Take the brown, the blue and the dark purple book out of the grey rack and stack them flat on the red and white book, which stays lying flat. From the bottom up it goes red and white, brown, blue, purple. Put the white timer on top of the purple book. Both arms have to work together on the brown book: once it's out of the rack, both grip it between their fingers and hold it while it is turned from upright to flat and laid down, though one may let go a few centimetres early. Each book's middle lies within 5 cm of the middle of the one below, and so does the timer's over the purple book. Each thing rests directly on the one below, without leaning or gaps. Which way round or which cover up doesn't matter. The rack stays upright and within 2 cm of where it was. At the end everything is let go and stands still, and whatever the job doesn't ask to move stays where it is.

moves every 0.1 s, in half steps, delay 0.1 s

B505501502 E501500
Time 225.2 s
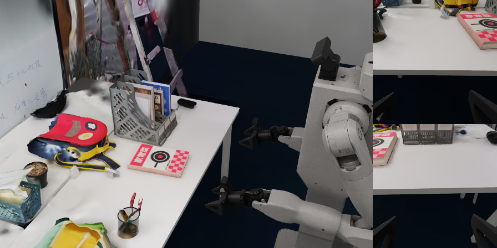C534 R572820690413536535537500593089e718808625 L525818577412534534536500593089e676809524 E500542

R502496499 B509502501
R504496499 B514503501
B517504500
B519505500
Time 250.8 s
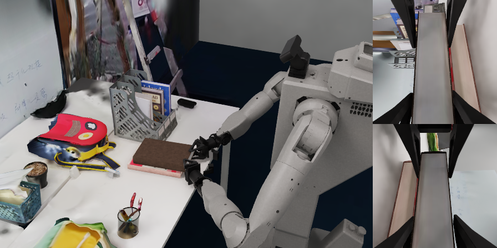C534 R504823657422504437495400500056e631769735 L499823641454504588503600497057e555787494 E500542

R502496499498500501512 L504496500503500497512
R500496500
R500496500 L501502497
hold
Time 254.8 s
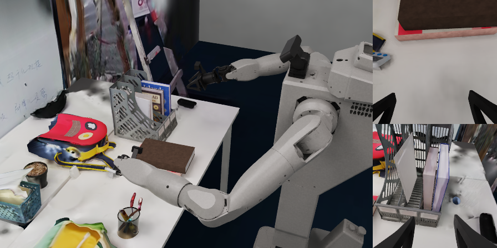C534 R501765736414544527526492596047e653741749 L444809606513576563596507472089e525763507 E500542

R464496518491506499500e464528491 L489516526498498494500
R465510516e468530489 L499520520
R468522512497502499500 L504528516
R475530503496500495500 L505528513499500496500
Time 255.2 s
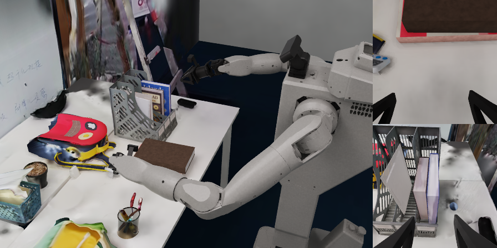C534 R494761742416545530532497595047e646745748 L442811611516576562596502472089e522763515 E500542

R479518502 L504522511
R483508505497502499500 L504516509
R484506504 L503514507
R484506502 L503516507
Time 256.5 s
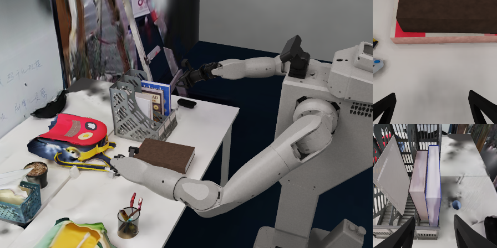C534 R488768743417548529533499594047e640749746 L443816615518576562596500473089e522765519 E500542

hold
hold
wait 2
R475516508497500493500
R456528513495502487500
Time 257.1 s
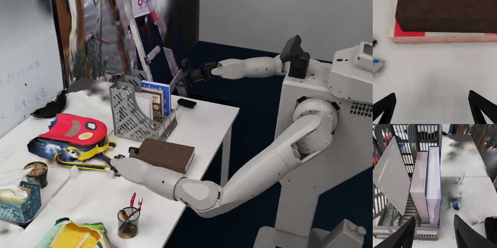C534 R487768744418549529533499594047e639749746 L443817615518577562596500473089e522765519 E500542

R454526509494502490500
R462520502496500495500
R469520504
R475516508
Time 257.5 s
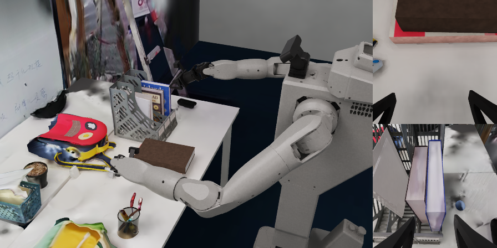C534 R479773746421554528534501594047e630752743 L443817615518577562596500473089e522765519 E500542

R480516510
R488508503
R489506500
R490508502
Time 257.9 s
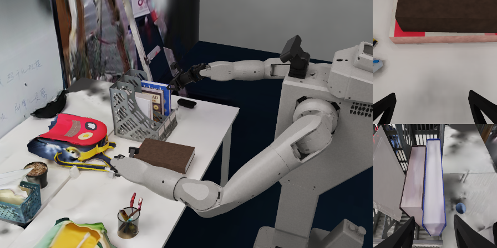C534 R476776747421555528534500594047e627753742 L443817615518577562596500473089e522765519 E500542

R489510504
R488510503
R488508503
R491506504
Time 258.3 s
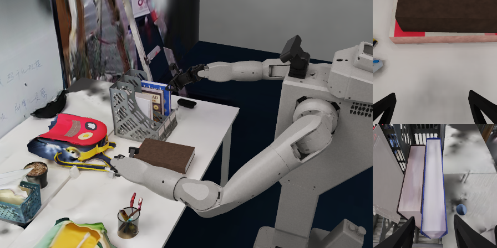C534 R474778748421555528534500594047e625754741 L443817615518577562596500473089e522765519 E500542

R496504501
hold
R500500500499500498460
R500500500499500498460
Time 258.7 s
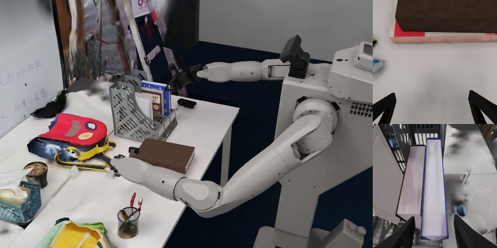C534 R473778748421555528534500594039e624754741 L443817615518577562596500473089e522765519 E500542

R498500501502500499470
R500500500502500499473
R500500500500500500473
R500502500500500500473
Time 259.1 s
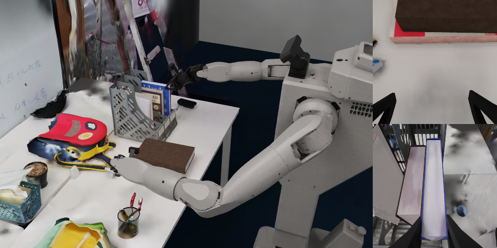C534 R473778748422555528534500594028e624754741 L443817615518577562596500473089e522765519 E500542

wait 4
R500478500
R499456498
R499442498
R499430503
R494418502500500506490
R494408507501500508490
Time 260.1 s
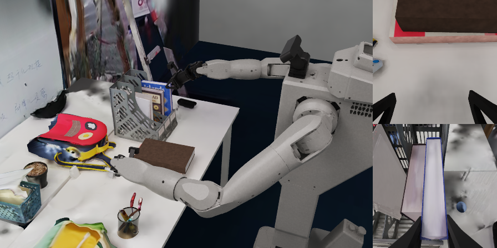C534 R474775747424560527533499594028e623752741 L443817615518577562596500473089e522765519 E500542

R492400507501500508490
R492402507502502510490
R493404505504502509490
R495408504503500507490
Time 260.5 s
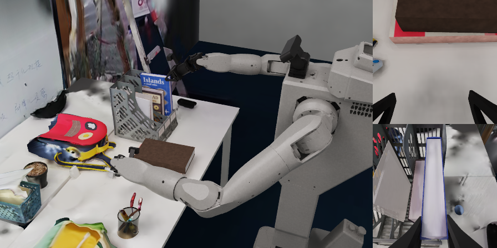C534 R473763747424560526533500594028e621749742 L443817615518577562596500473089e522765519 E500542

R496408506501500508490
R495406509502502510490
R494426507502502510490e495466510
R495450504501502508490e499472509
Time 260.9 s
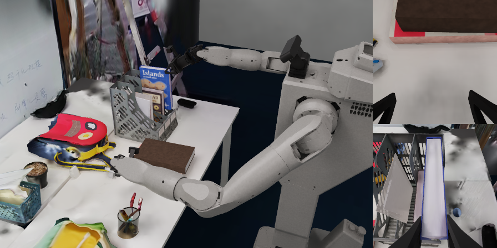C534 R473753747424559526532500595028e620746743 L443817615518577562596500473089e522765519 E500542

R498462507503502507490
R498466507503502507490
R496468506501502508490
R496466506501502508490
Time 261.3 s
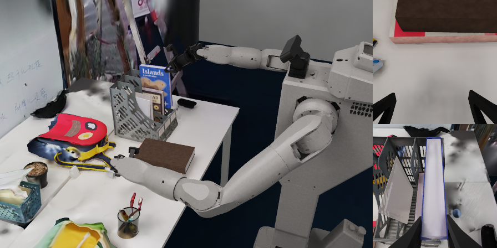C534 R473751747424559526532500595028e620743744 L443817615518577562596500473089e522765519 E500542

R498470505502502506490
R500480504
R499492503
hold
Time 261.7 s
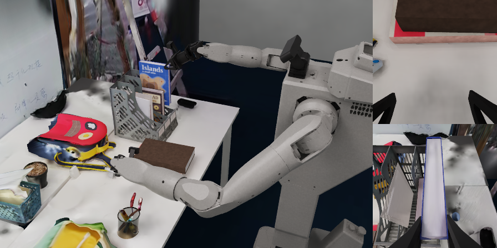C534 R473747748422557527533500594028e620742744 L443817615518577562596500473089e522765519 E500542

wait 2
R526500490
R553500481
R568502477
R571504483
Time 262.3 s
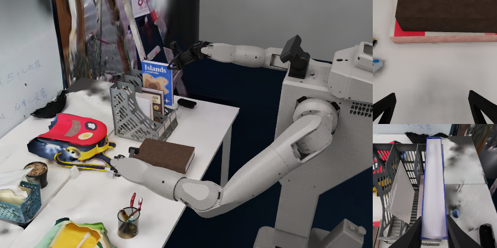C534 R479746745422556528533500594028e625742746 L443817615518577562596500473089e522765519 E500542

R572504480
R571504478e571474517
R548504490e550474513
R548500492
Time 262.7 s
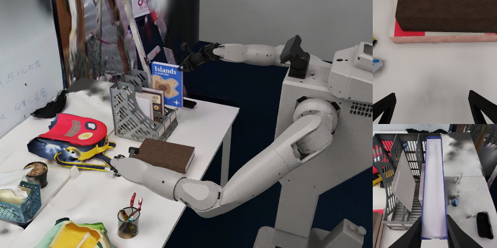C534 R492746741422557527533500594028e637738749 L443817615518577562596500473089e522765519 E500542

R559490487
R574492480
R555504493
R555506493
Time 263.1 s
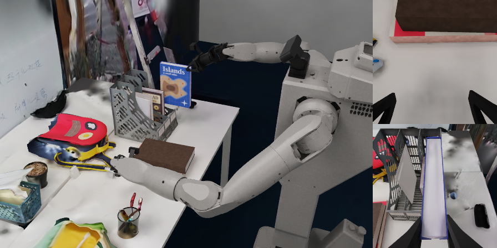C534 R503744737422556527533500594028e648734751 L443817615518577562596500473089e522765519 E500542

R563502486
R576502481
R555502493
R548508485504492500490
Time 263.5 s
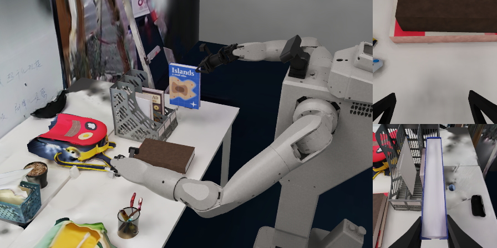C534 R515744734422556528533500594028e660728751 L443817615518577562596500473089e522765519 E500542

R551512465508480503490
R552516462508480503490
R541526467512478502490
R523530465517472506490
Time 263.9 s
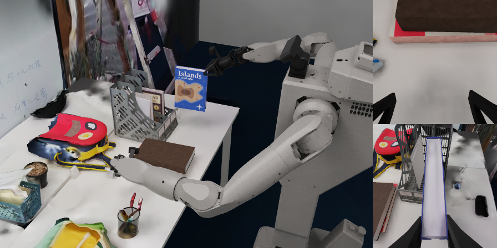C534 R524745726417552519520496598028e671722750 L443817615518577562596500473089e522765519 E500542

R512532459516466509490
R508534456516466507490
R507534457514468508490
R501532459514468509490
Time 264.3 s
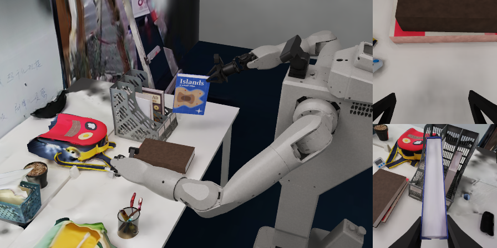C534 R525750718411545504496485599028e677719749 L443817615518577562596500473089e522765519 E500542

R497532460515468511490
R497534460516470513490
R495536461514470514490
R495536459514470514490
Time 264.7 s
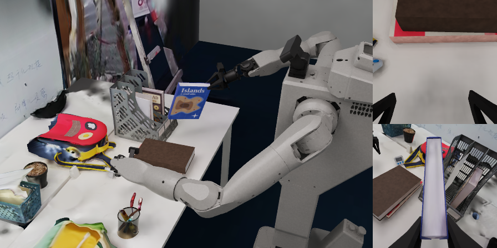C534 R526755707408538486474471592028e678720749 L443817615518577562596500473089e522765519 E500542

R494536457513470516490
R492534458513472516490
R491536456513472516490
R490536459514472518490
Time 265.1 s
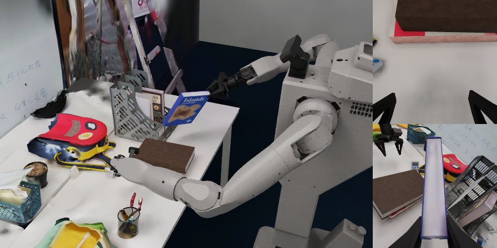C534 R525761699410530469458456579028e675725749 L443817615518577562596500473089e522765519 E500542

R489536457513472521490
R488536458513474521490
R489536455511474522490
R489534455511476522490
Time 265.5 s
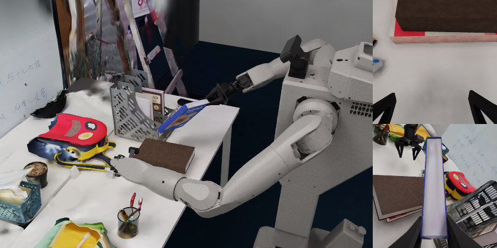C534 R523768690415522453450440562028e670731749 L443817615518577562596500473089e522765519 E500542

R486534458511478523490e470560490
R484534459510478526490e468564489
R483542457512476530490e464568486
R484550453510478526490
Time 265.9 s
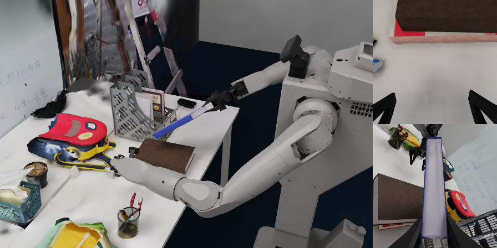C534 R521774682422515439452423543028e664741748 L443817615518577562596500473089e522765519 E500542

R478546461510482524490
R471534471507486529490
R461536483508490531490
R460544486510490531490
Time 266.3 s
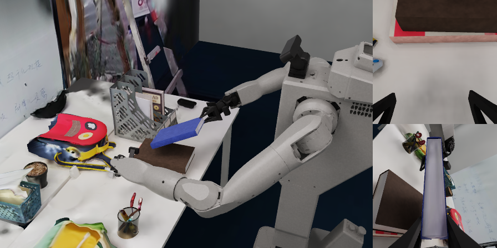C534 R518785675431511428462410523028e656752745 L443817615518577562596500473089e522765519 E500542

R457552493512492530490
R452552499510494531490
R466524501501500519490
R467526502500500517490
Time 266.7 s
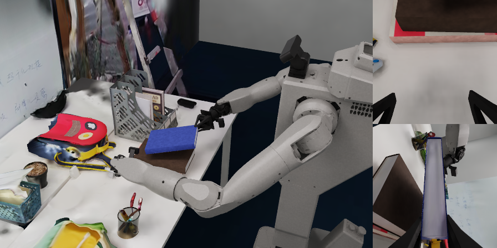C534 R511797674437509423479402506028e647762740 L443817615518577562596500473089e522765519 E500542

R465532505503498525490
R460536507502500521490
R469536504499504513490
R484524498491504510490
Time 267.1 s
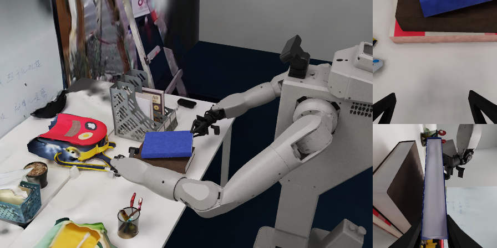C534 R506807676439510421490401495028e642768736 L443817615518577562596500473089e522765519 E500542

R488516496488504509490
R488516498491504506490
R488512498491504506490
R491512499493504505490
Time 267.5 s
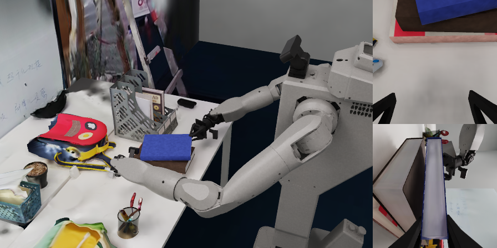C534 R505811676440507421494400496028e639772734 L443817615518577562596500473089e522765519 E500542

R493514498493506505490
R493516498494506502490
R495518498494504502490e489498500
R496520500e489496500
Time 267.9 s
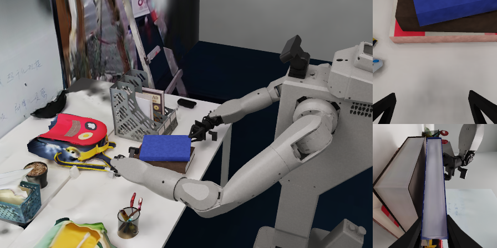C534 R504813675440504420497400497028e638773733 L443817615518577562596500473089e522765519 E500542

R493510503
R494510502
R496510501
R498510501
